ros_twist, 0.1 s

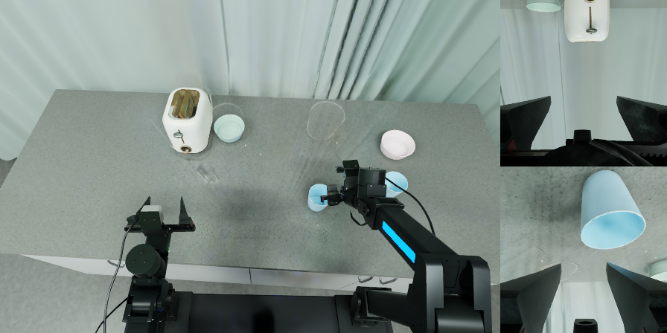R 334 -233 137, 58 17 -80, -16 98 9, 46. L 246 261 249, 100 3 -9, -3 100 2, 83. Camera -28 20 923, 49 3 -87, 2 -100 -2

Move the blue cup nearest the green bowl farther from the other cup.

right_twist: {linear: {x: 0.012, y: 0.003, z: -0.030}, angular: {x: -0.01, y: 0.18, z: 0.05}}
right_gripper: {position: 0.046}
left_twist: {linear: {x: 0.000, y: 0.000, z: 0.000}, angular: {x: 0.00, y: 0.00, z: 0.00}}
left_gripper: {position: 0.083}
